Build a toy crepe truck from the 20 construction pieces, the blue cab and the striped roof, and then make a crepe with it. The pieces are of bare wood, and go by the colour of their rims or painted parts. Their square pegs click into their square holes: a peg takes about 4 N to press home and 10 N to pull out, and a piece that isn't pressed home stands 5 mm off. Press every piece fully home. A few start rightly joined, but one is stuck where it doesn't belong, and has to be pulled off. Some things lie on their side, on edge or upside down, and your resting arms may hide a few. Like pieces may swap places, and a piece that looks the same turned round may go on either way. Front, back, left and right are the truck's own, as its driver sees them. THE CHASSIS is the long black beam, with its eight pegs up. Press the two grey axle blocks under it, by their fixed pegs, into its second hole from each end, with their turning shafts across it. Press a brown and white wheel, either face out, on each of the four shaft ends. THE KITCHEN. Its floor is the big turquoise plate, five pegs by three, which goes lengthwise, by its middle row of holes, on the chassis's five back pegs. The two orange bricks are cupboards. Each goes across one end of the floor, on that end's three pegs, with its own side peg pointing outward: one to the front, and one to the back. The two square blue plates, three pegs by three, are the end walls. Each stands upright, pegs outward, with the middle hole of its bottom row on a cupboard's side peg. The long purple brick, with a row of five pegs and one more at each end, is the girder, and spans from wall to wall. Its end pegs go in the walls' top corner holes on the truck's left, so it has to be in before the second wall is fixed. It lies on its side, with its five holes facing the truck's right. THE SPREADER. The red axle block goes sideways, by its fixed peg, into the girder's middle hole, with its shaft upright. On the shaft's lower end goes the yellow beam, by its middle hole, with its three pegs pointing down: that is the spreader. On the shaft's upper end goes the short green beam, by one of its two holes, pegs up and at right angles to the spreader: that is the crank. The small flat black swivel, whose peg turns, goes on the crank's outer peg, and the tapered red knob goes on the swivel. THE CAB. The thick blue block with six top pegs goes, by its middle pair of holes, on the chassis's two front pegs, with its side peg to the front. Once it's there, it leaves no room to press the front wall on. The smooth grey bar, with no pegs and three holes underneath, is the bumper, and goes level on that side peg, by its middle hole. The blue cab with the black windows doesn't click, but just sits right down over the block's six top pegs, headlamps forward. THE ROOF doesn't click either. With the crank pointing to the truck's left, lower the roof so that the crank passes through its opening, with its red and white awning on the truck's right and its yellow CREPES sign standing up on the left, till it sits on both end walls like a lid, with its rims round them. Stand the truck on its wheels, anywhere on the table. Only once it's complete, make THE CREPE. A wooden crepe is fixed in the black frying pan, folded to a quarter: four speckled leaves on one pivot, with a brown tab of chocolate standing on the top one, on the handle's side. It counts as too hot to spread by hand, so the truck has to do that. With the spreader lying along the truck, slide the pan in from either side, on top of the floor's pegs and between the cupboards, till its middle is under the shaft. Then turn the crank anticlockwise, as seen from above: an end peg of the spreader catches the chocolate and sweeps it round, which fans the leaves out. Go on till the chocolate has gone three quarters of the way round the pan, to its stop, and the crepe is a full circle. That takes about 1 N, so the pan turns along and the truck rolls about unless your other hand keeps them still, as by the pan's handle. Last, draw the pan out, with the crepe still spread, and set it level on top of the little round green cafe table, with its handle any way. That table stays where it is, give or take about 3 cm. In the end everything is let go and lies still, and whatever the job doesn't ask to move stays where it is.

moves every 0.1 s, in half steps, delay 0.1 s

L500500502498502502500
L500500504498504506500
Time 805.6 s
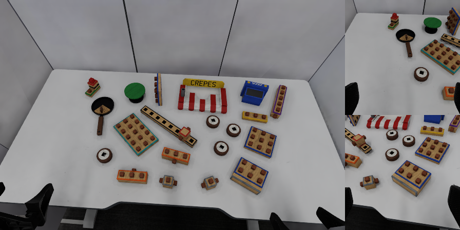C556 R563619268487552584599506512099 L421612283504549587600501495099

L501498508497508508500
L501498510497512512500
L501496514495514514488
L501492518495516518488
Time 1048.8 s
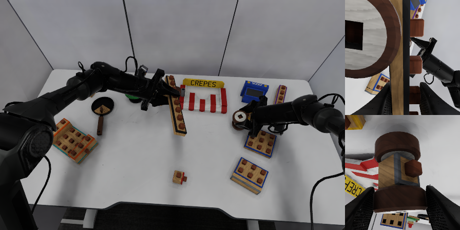C556 R558656349452579539466524409051 L505628351590544504543412519027

R513470519531478460490 L500504500
R513470517531478458490 L500504500
R515474517529478456490
R517480515529478456490
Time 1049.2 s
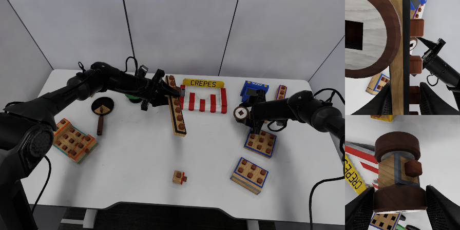C556 R559652352463581545484542411051 L505629351589545503543412519027

R519488513527478456490
R521492512525476456490
R521492514525476456490
R519490515527476454490
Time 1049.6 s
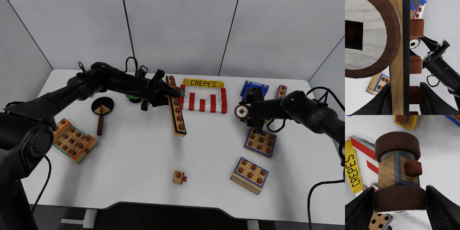C556 R561651354473582550506554416051 L505629351589545503543412519027

R517486515527474456490
R513480517527474456490
R511476519529474456490
R507474519529472458490
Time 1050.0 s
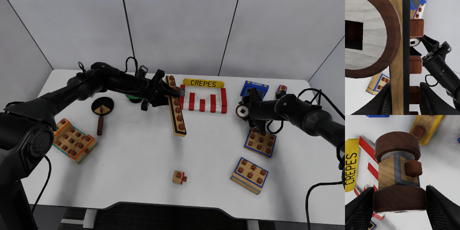C556 R562651355483581556530559425051 L505629351589545503543412519027

R503470520531472458490
R501468520531472458490
R496464520531470460490
R492462521531470460490
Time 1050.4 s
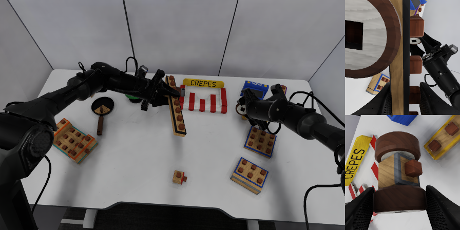C556 R562649358490576564553559438051 L505629351589545503543412519027

R488458521531468462490
R484456521533470461490
R479454520533468461490
R477452518533468463490
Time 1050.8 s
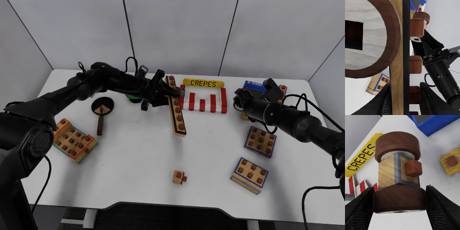C556 R559645360491570571572554456051 L505629351589545503543412519027

R475458514533466463490
R473464512533466463490
R469476508532464466490
R464484505528464468490
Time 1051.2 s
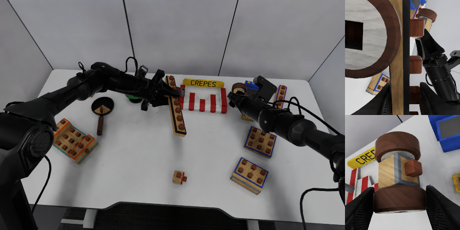C556 R555642362491562578588542477051 L505629351589545503543412519027

R460492501526462468490
R456498497526460468490
R451504492526458468490
R447506488524458468490
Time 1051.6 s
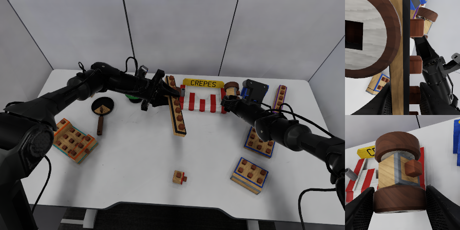C556 R550642362484555582596528499051 L505629351589545503543412519027

R443506484524456472490
R439506483524456474490
R434508477524454476490
R432508471524454476490
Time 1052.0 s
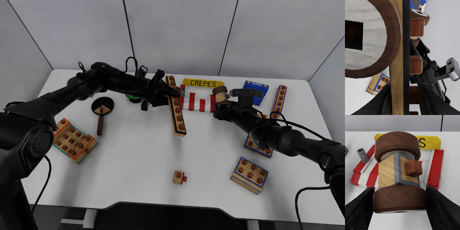C556 R541644359474551582597513523051 L505629351589545503543412519027

R429508465525452480490
R427508461525450482490
R424508454525450484490
R424508448523450486490
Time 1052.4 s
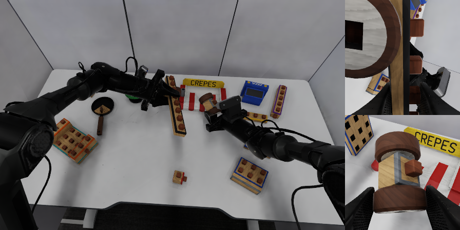C556 R531647353460547579589498546051 L505629351589545503543412519027

R423508440523448488490
R425508435521448490490
R426508427521448492490
R428508423520448495490
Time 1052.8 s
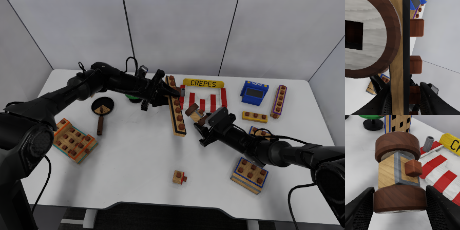C556 R520650345444543571573486567051 L505629351589545503543412519027

R445502442514462499490
R449498440514462501490
R447498432514460503490
R455496441512466503490
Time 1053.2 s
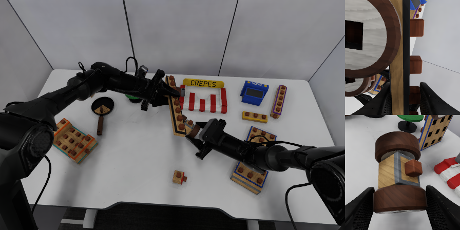C556 R512652335432541560557479579051 L505629351589545503543412519027

R456476449518464505490
R457454459527464508490
R460436471533466510490
R467426482535472509490
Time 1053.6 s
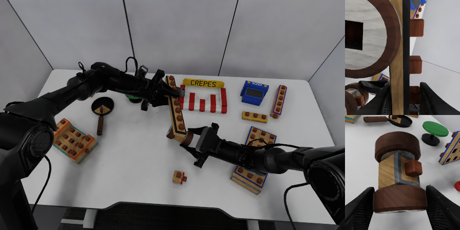C556 R506650328422536551542472586051 L505629351589545503543412519027

R475426492531480510490
R479430492529482508490
R481440489525484508490
R483448487521484508490
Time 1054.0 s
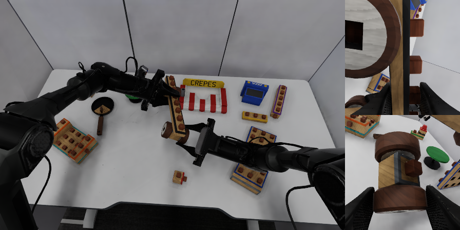C556 R503642327416529547534460585051 L505629351589545503543412519027

R483456485517486509490
R485460483515486507490
R485462481515486507490
R484464477513486507490
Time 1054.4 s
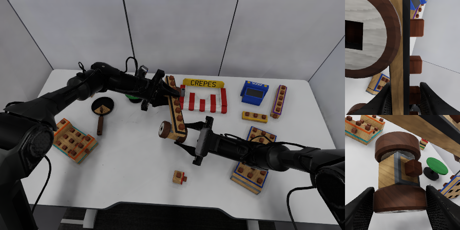C556 R501639326414525544530455584051 L505629351589545503543412519027

R484466475513484507490
R486470479511488507490
R489474485509490507490
R491476489507492508490
